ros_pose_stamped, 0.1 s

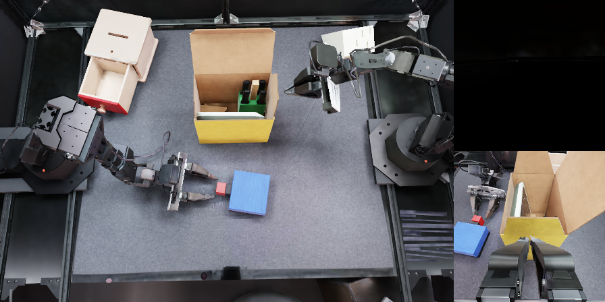R 94 -135 218, 0 82 -58, 100 2 1, 0. L -91 52 25, -16 -96 -22, 99 -16 0, 43. Camera -285 9 1010, 29 0 -96, -2 -100 -1
right_pose: {position: {x: 0.0935, y: -0.1350, z: 0.2180}, orientation: {x: -0.621, y: -0.635, z: -0.326, w: 0.323}}
right_gripper: {position: 0.0000}
left_pose: {position: {x: -0.0913, y: 0.0520, z: 0.0246}, orientation: {x: 0.597, y: 0.504, z: -0.475, w: 0.405}}
left_gripper: {position: 0.0434}

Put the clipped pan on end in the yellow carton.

right_pose: {position: {x: 0.0936, y: -0.1350, z: 0.2184}, orientation: {x: -0.621, y: -0.635, z: -0.327, w: 0.323}}
right_gripper: {position: 0.0004}
left_pose: {position: {x: -0.0922, y: 0.0440, z: 0.0246}, orientation: {x: 0.596, y: 0.503, z: -0.476, w: 0.405}}
left_gripper: {position: 0.0441}
